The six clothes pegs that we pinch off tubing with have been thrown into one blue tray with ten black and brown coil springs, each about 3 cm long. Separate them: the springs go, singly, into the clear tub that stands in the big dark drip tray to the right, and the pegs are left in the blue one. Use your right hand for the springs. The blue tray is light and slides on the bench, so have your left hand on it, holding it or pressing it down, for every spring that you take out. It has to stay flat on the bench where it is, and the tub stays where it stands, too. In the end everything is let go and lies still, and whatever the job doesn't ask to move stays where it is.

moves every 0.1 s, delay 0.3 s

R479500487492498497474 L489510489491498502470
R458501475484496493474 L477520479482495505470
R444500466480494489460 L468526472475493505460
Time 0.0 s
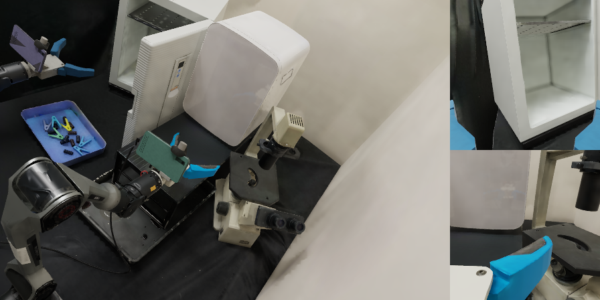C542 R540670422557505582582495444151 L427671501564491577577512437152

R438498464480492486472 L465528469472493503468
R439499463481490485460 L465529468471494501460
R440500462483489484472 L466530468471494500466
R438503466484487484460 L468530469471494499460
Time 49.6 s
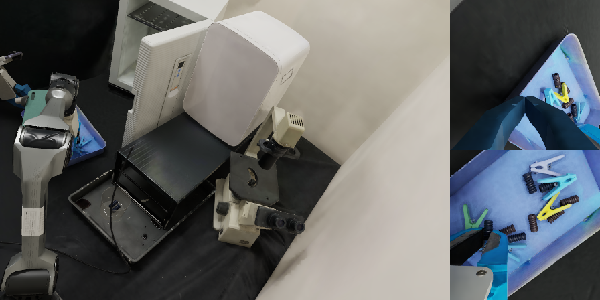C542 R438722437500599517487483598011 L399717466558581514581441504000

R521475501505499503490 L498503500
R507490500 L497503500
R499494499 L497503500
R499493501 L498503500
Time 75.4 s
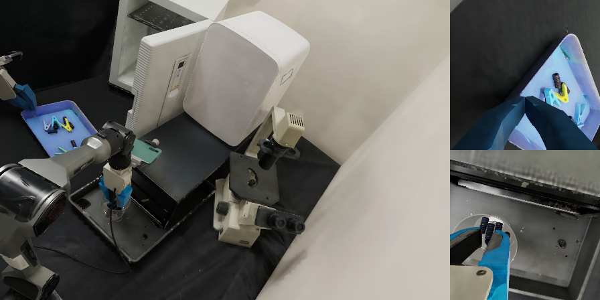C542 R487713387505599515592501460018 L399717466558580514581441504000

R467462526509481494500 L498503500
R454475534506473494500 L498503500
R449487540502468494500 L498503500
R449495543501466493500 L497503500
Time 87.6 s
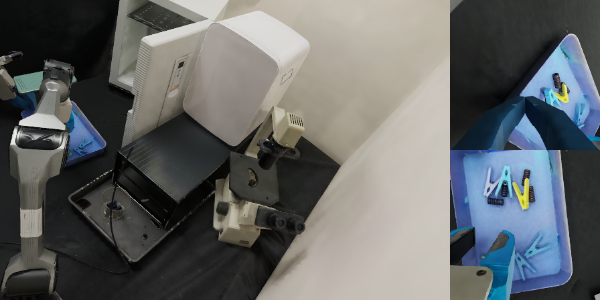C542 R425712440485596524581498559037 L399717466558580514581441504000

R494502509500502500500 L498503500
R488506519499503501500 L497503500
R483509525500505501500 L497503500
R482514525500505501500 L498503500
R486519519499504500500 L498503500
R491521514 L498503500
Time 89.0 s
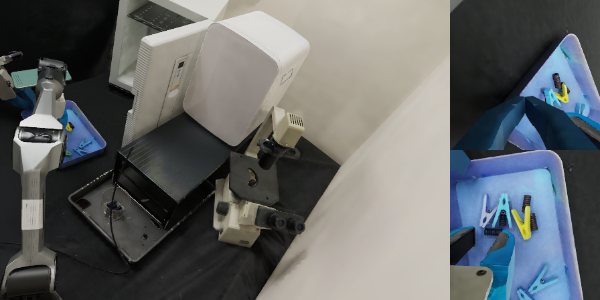C542 R417720450484596524583500555037 L399717466558580514581441504000

R504516499 L497503500
R503508501 L498503500
R503505501 L498503500
R503505501 L498503500
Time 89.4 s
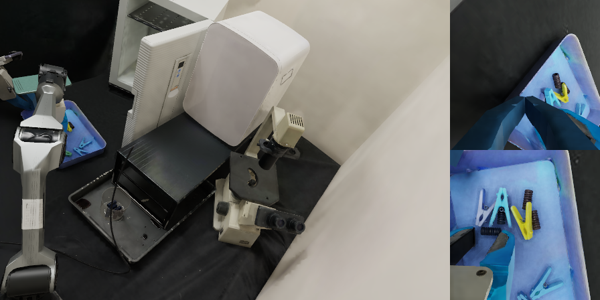C542 R417725450485596523584500555037 L399717466558580514581441504000

R503505501500501499463 L497503500
R502505501500501499463 L497503500
R502504500500501499474 L498503500
R502504500500500499474 L498503500
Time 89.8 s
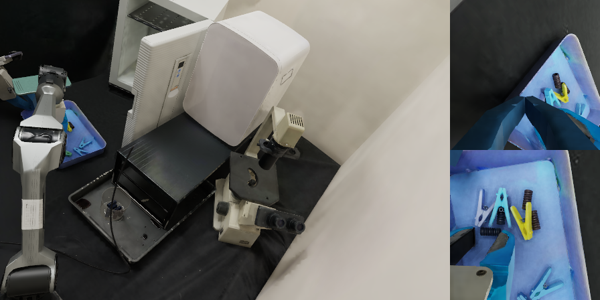C542 R417725450485596524584500555027 L399717466558580514581441504000

R503504499499500499474 L498503500
R502489500500499499490 L497503500
R501475500501497499490 L497503500
R504463493502497499490 L497503500
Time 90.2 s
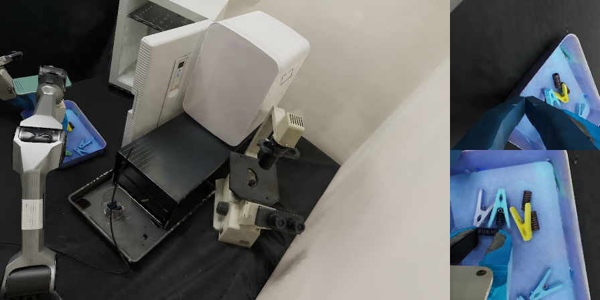C542 R417725450485596524584500555027 L399717466558580514581441504000

R507454486503497500490 L498503499
R515452473503497500490 L498503500
R521455463501498500490 L498503500
R517470473 L497503500
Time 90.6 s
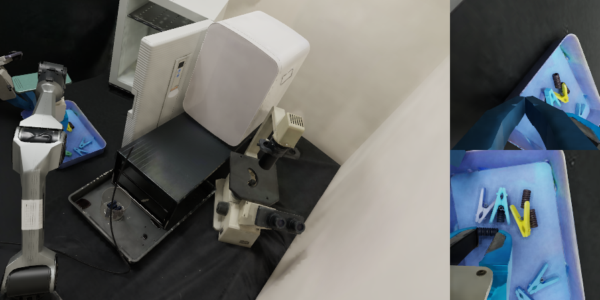C542 R418719448486596524583498556027 L399717466558580514581441504000

R510482488 L497503500
R502490496 L497503500
R499493498 L498503500
R499492499 L498503500
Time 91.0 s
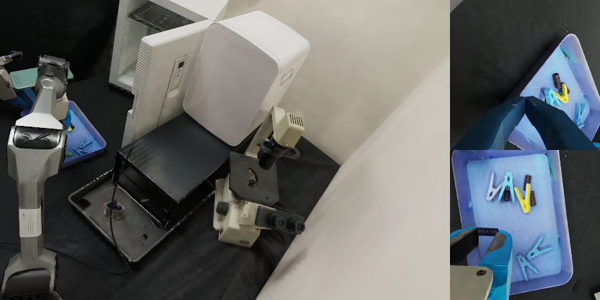C542 R424709440486596525582497557027 L399717466558580514581441504000

R499492499 L498503500
R499493499 L497503500
R499494500 L497503500
R500497500 L497503500
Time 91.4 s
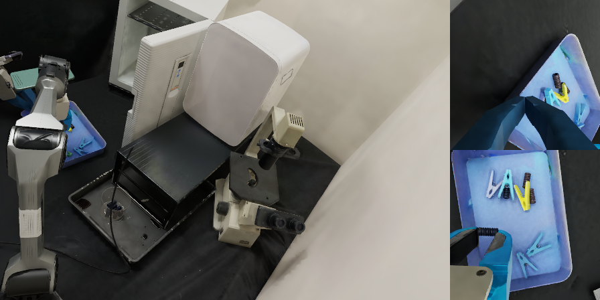C542 R424708439486596525582497558027 L399717466558580514581441504000

R500498501 L498503500
R500497502 L498503500
R499497502 L498503500
R499498501 L498503500
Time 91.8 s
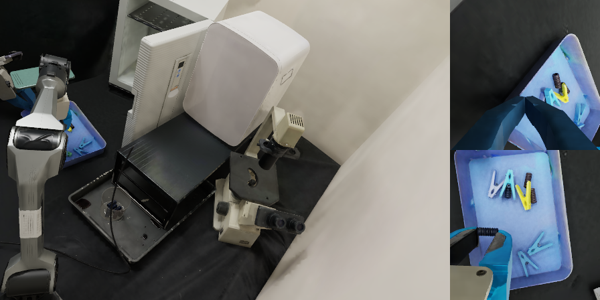C542 R424708439485596524582498558027 L399717466558580514581441504000

L497503500
L497503500
L497503500
L498503500
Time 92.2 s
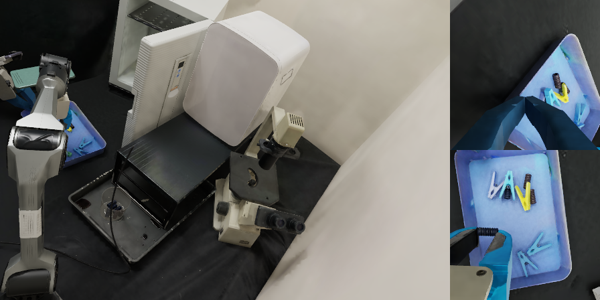C542 R424707439485596525582498558027 L399717466558580514581441504000

R516497485499508500490 L498503499
R533493470499516501490 L498503500
R547492460499523501490 L497503500
R553492459499525500490 L497503500
R554492459500525500490 L498503500
R553493458499525500490 L498503500
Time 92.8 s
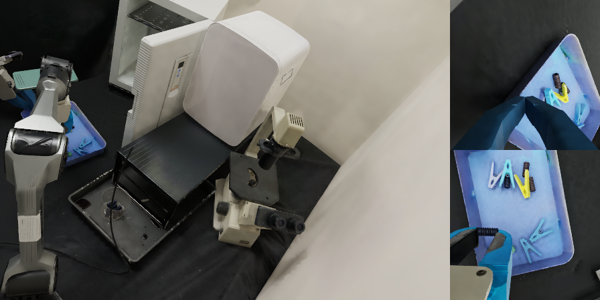C542 R431704430487596525588500547027 L399717466558580514581441504000

R553494458499524500490 L498503500
R553494458499524500490 L497503500
R554497457499524500490 L497503500
R554499456498524500490 L497503500
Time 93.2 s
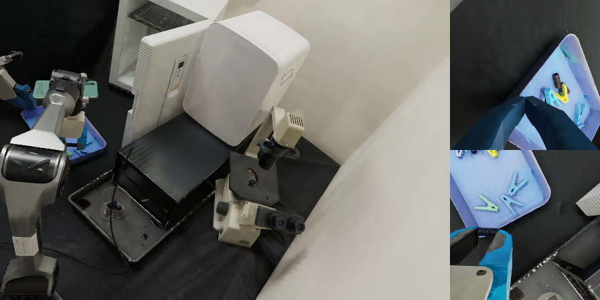C542 R448700416494596527598500521027 L399717466558580514581441504000

R556503455497525500490 L498503500
R556506455497527501490 L498503500
R557510455496526501490 L498503500
R557512456496525501490 L497503500
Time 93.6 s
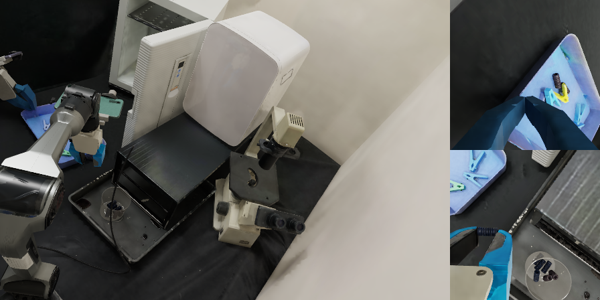C542 R465697403501596529600501493027 L399717466558580514581441504000

R542524465491519502490 L497503500
R527536474486513504490 L498503500
R512539484488506504490 L498503500
R505538490491503503490 L498503500
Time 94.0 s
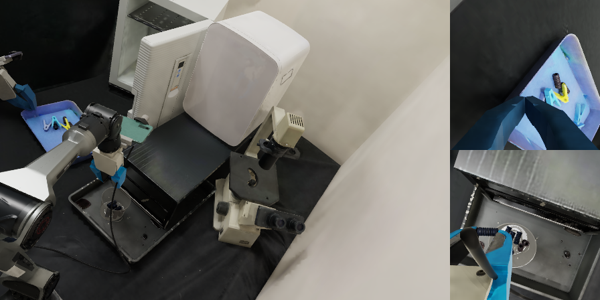C542 R484699391507597525594502466027 L399717466558580514581441504000

R501525495495501501514 L497503500
R501516498497501501506 L497503500
R501511498 L497503500
R501509497 L498503500
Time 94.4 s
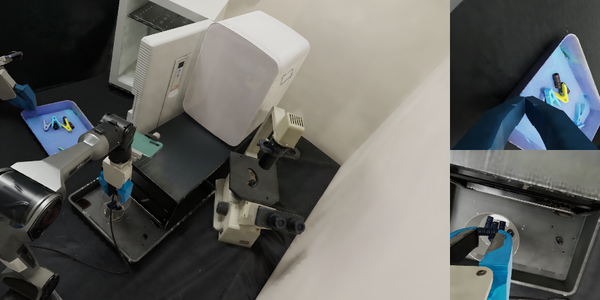C542 R486708387505599516592502461029 L399717466558580514581441504000

R501509497 L498503500
R501509497 L498503500
R500508497 L497503500
R500487498504500498500 L497503500
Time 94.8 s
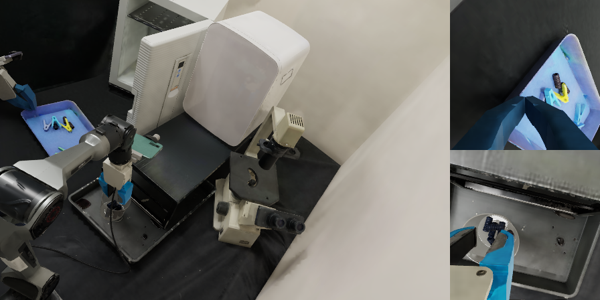C542 R486709387505599515592502461033 L399717466558580514581441504000

R499467500509500496500 L498503500
R482462514510491495500 L498503499
R465466525508483495500 L497503500
R450478536505474495500 L497503500
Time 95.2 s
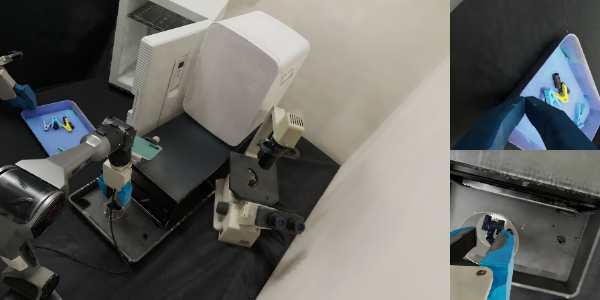C542 R486707387506598518592502460033 L399717466558580514581441504000

R445484541505471495500 L498503500
R448493546504470495500 L498503500
R451499551503469495500 L497503500
R456504558504470495490 L497503500
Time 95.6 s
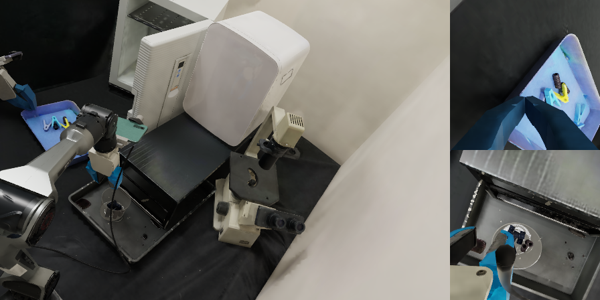C542 R473700396505596526598500482033 L399717466558580514581441504000

R458507561504472495490 L498503500
R458509562504472496495 L498503500
R459510562504471497500 L498503500
R458511562504470497500 L497503500
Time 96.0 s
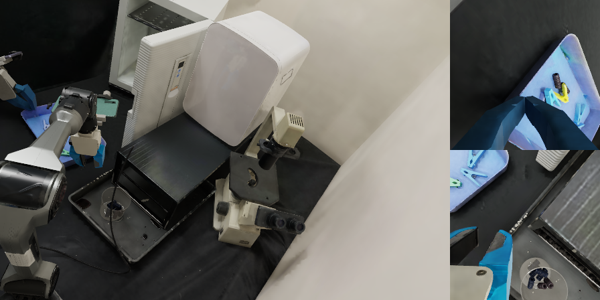C542 R458703413501596528599495515024 L399717466558580514581441504000

R458511563505470497500 L497503500
R464507552504475497500 L497503500
R470504542504480498500 L498503500
R481498524503488499500 L498503500
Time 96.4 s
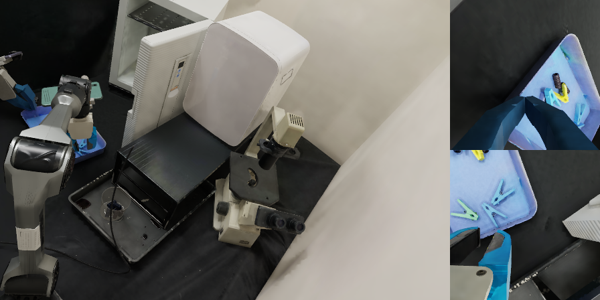C542 R447709432495596529589491545023 L399717466558580514581441504000

R489495510502493499500 L498503500
R493494502501496500500 L497503500
R494493501 L497503500
R494493501 L497503500
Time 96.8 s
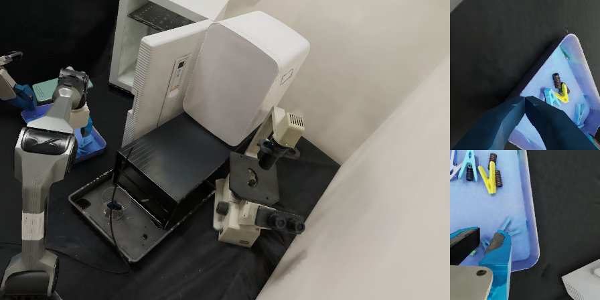C542 R440712443492595531581488558023 L399717466558580514581441504000

R494494501 L498503500
R495495500 L498503500
R497497500 L498503500
R498497500 L497503500
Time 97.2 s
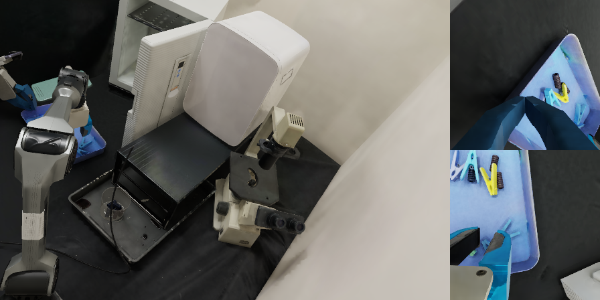C542 R440712443492595531580488559023 L399717466558580514581441504000

R500497500 L497503500
R500498501 L497503500
L498503500
L498503500
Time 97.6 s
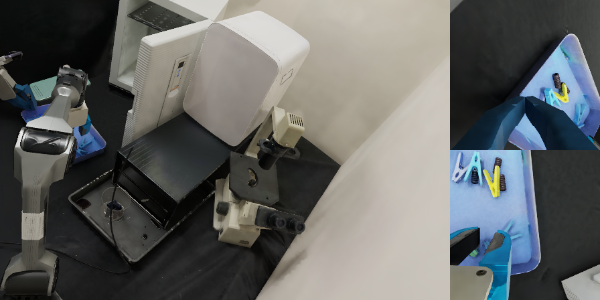C542 R439711443491595531579488560023 L399717466558580514581441504000

R492503513500498500500 L498503500
R485506525500496499500 L497503500
R479511533500495499500 L497503500
R477516534499494499500 L498503500
R483520524498496499500 L498503500
R490522515 L498503500
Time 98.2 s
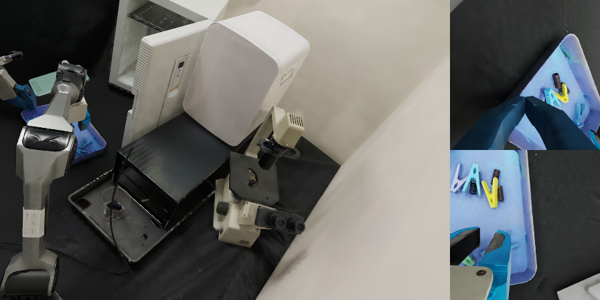C542 R435711450490594532577487562023 L399717466558580514581441504000

R496520506 L497503500
R499517502 L497503500
R501515501 L497503500
R500514501 L498503500
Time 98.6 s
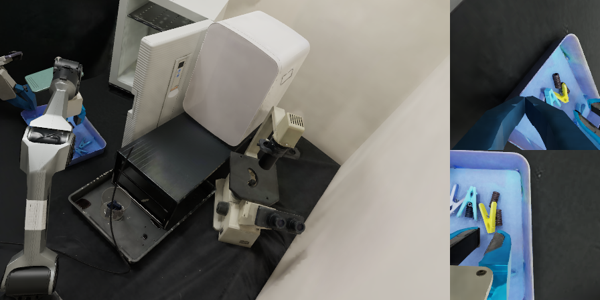C542 R430717457490595530575487565023 L399717466558580514581441504000

R500517501 L498503500
R501519500 L498503500
R501520499 L497503500
R502521497 L497503500
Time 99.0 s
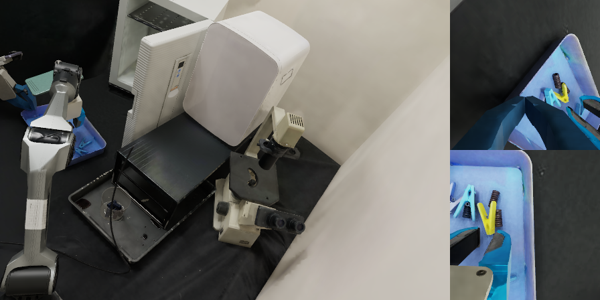C542 R430720457490595530575488565023 L399717466558580514581441504000

R501514498 L497503500
R501506501 L498503500
R501506500 L498503500
R501505500 L498503500
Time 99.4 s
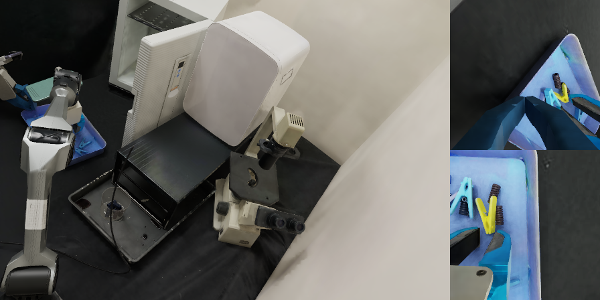C542 R430725456490595530575488565023 L399717466558580514581441504000

R501506499500500500477 L497503500
R501506499500500500477 L497503500
R501504499500500500490 L498503500
R501504499499500500490 L498503500
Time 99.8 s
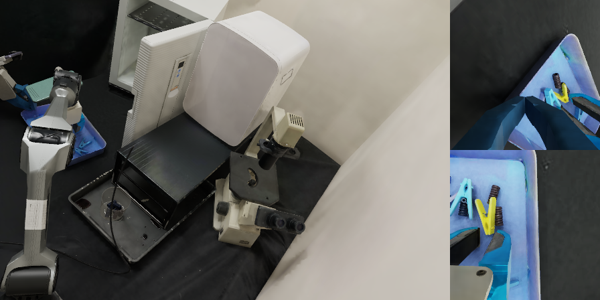C542 R430725457490595530575487565011 L399717466558580514581441504000

R501503498499500500490 L498503500
R500491499 L497503500
R499480500499498499490 L497503500
R499469500500497499490 L497503500
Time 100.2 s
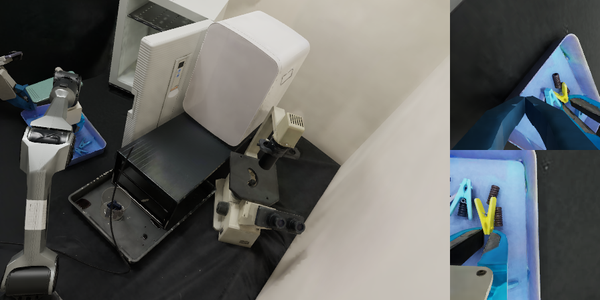C542 R430725457490595531575487565011 L399717466558580514581441504000

R499461503501497499490 L498503500
R499471503 L498503499
R500483501 L498503500
R500494499 L497503500
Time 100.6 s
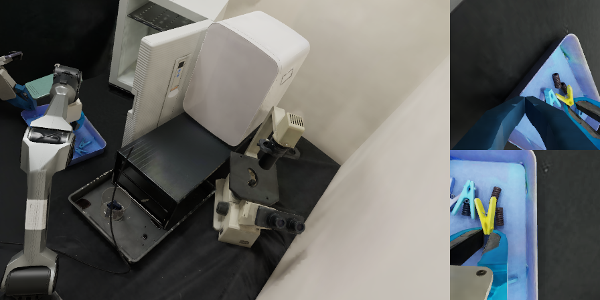C542 R430719457490595530573487567011 L399717466558580514581441504000

R500497499 L497503500
R500496500 L497503500
R500496501 L498503500
R500496501 L498503499
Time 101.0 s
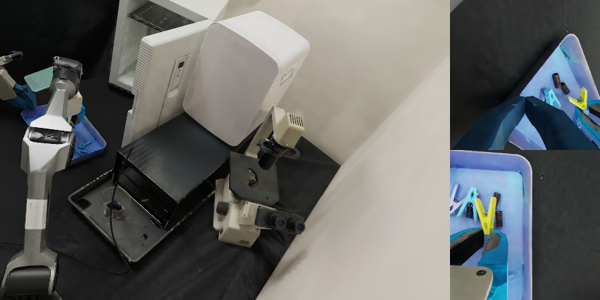C542 R430715457490595530573487567011 L399717466558580514581441504000

R500497501 L498503500
R500498501 L497503500
L497503500
L497503500
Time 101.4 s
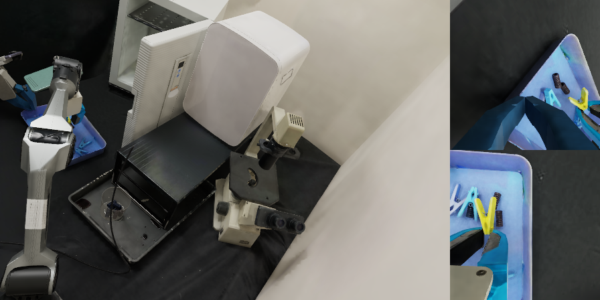C542 R430715457490595530573487567011 L399717466558580514581441504000

L498503500
L498503500
L498503500
R506501483 L497503500
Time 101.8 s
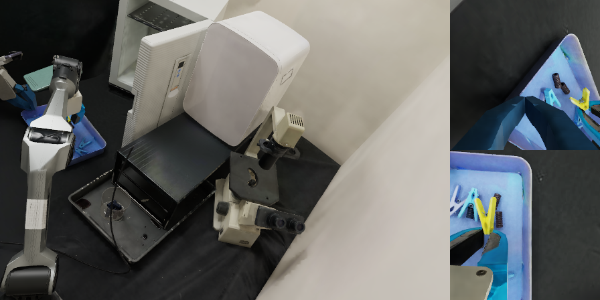C542 R430714457489595530573487567011 L399717466558580514581441504000

R512501466 L497503500
R514506461 L497503500
R512507468 L498503500
R508514485503500501490 L498503500
R505521496503501501490 L498503500
R504519503503501501490 L497503500
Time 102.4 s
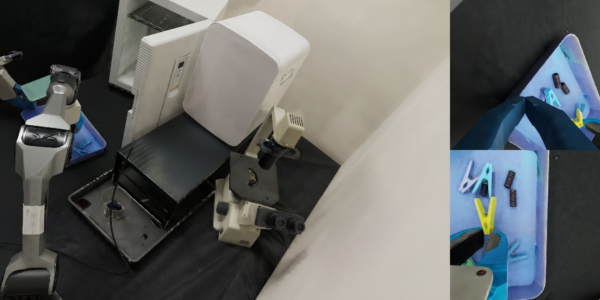C542 R433718444490596527571487569011 L399717466558580514581441504000

R503515503502502501490 L497503500
R502507504502501501514 L498503500
R502503503501501501513 L498503500
R503503501501501501509 L498503500
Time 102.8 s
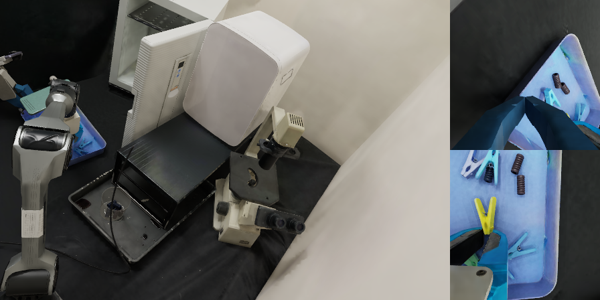C542 R433724442490595529571486569011 L399717466558580514581441504000

R503503500 L497503500
R503503500 L497503500
R503502501 L497503500
R503489500 L498503500
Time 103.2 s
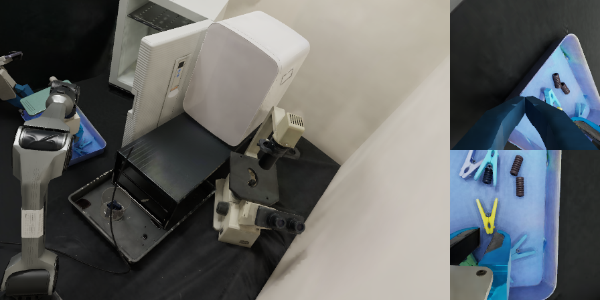C542 R433724443490595530571486569023 L399717466558580514581441504000

R502476500 L498503499
R503467505501499502500 L498503500
R504459512503497504500 L497503500
R509463526506490508500 L497503500
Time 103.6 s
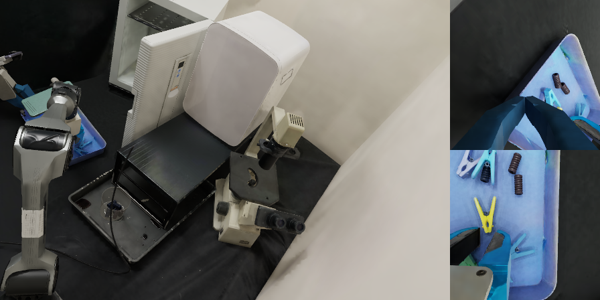C542 R434724442490595529571487569023 L399717466558580514581441504000

R514469535508484511500 L497503500
R510482526506487508500 L498503500
R504495511502493504500 L498503500
R497502500499497501500 L498503500
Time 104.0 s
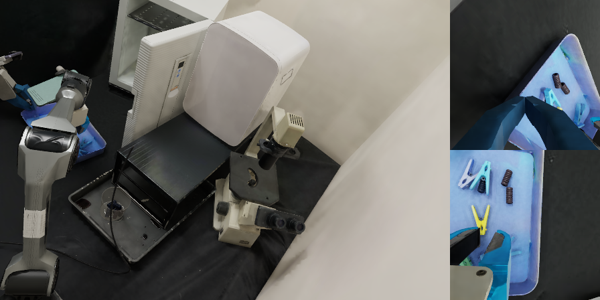C542 R437712450480592534567488574023 L399717466558580514581441504000

R493502497 L497503500
R493499498 L497503500
R494498499 L498503500
R495499500 L498503499
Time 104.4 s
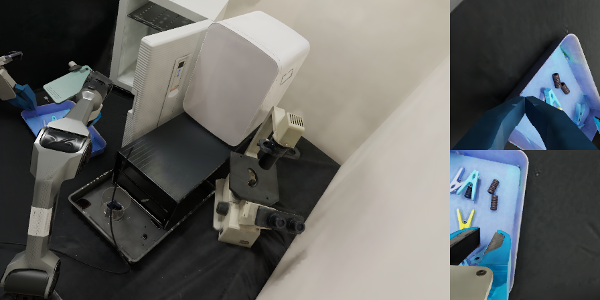C542 R440711453475591534564488576023 L399717466558580514581441504000

R497500500 L497503500
L497503500
L498503500
L498503500
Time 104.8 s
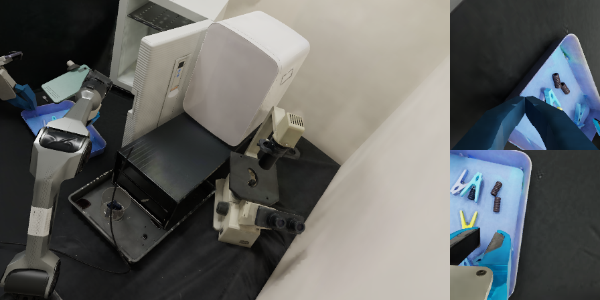C542 R439711453475591534563489577023 L399717466558580514581441504000

L497503500
R491503510498506503500 L497503500
R482506520495512505500 L498503500
R476510526494517507500 L498503500
R475512526493518507500 L498503500
R483515519495513504500 L497503500
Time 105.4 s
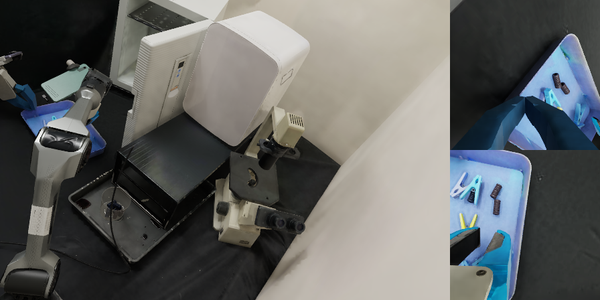C542 R436711457474590534566491575023 L399717466558580514581441504000

R490517512497508502500 L497503500
R498516505498503500500 L497503500
R502513502498502499500 L498503500
R504510502 L498503499
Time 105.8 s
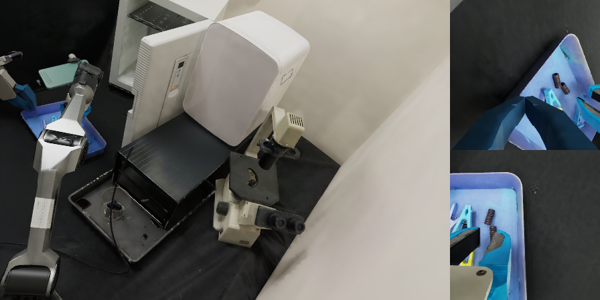C542 R427716464473591532577500564023 L399717466558580514581441504000

R505509502 L498503500
R504510502 L497503500
R504514502 L497503500
R505517500 L497503500
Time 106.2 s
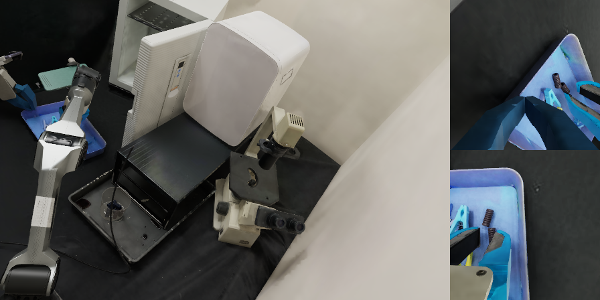C542 R427720464473591531577501564023 L399717466558580514581441504000

R505518498 L498503500
R505509500 L498503500
R504505501 L498503500
R503505500 L497503500
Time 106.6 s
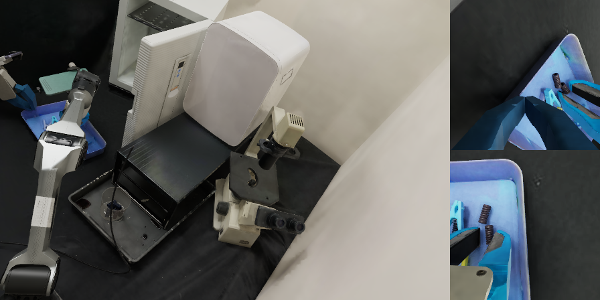C542 R428725464474592531577501563023 L399717466558580514581441504000

R503505499 L497503500
R503505499500500499477 L497503500
R503505499499500499477 L498503500
R502503499499500499490 L498503500
